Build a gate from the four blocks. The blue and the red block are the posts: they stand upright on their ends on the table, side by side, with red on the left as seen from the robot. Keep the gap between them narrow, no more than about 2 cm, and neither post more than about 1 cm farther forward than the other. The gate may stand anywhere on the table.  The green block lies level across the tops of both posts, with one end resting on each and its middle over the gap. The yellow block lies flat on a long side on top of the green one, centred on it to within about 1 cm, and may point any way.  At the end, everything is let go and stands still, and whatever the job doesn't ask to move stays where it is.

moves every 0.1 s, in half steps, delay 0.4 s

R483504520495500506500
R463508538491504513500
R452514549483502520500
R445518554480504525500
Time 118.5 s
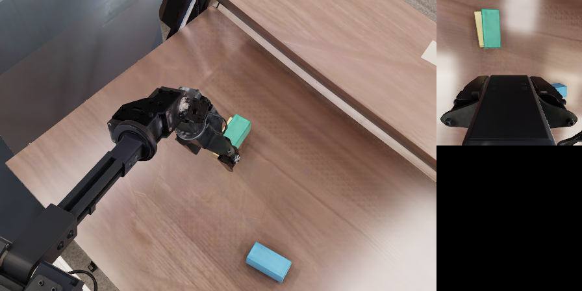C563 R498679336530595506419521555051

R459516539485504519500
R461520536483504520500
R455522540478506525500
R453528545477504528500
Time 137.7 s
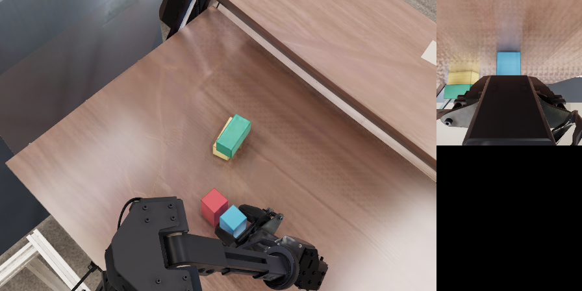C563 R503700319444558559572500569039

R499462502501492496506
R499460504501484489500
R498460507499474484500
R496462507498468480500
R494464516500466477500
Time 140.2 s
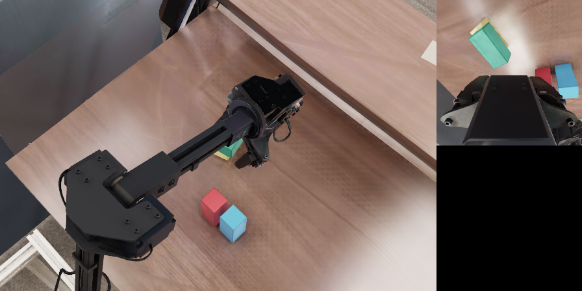C563 R504685344466594505458480589050

R497510524502468479500
R497508518502478485500
R496508516502478487500
R500512515503474480500
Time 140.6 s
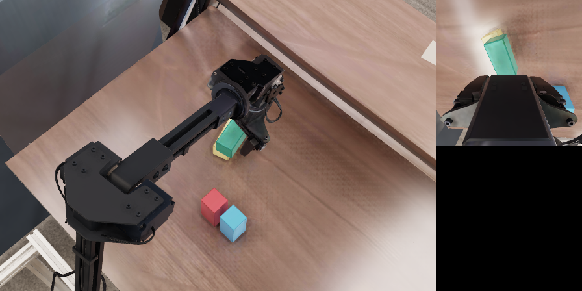C563 R505687349481598500436488576050

R497510511502480485500
R492510509501482489500
R496512507501482489500
R495510506500490494500
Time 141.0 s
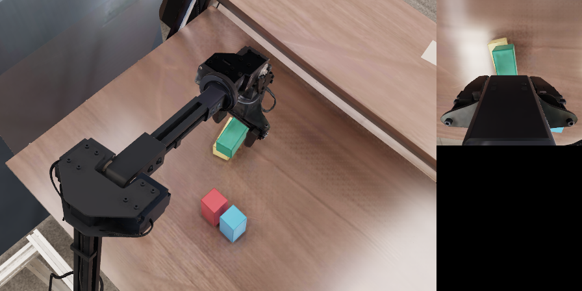C563 R506689352492600500423494563050

R493504504501496496500
R496502501
R496502501
R495502504
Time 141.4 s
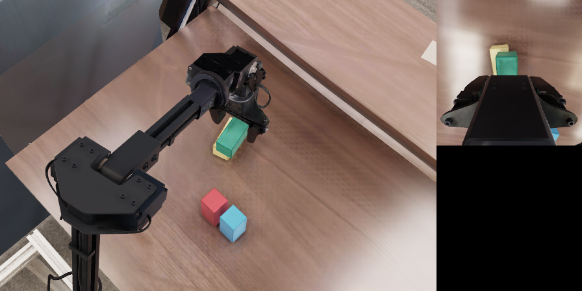C563 R506690353499600500416499555050

R495502504
hold
hold
hold
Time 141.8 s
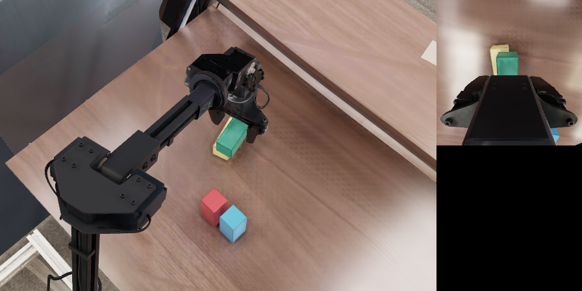C563 R505691353500600500416500554050

hold
R500514500
R500530500
R499532498499500502500
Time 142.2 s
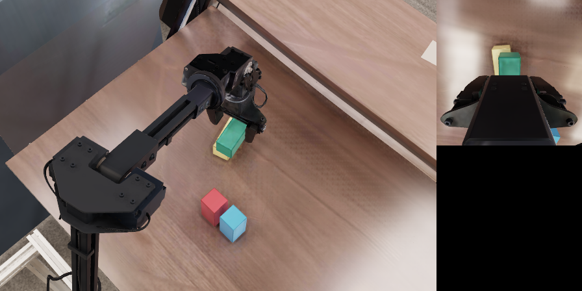C563 R505691354501600500415501553050

R499532496
R498524499
R500518500
R500514500499500502493
R499510498499500502493
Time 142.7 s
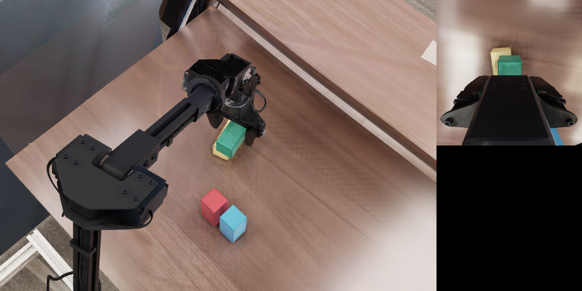C563 R505695354501600501415501553050

R499506498500502500472
R500504500500502500475
R500502500499500502487
R500502500501500502491
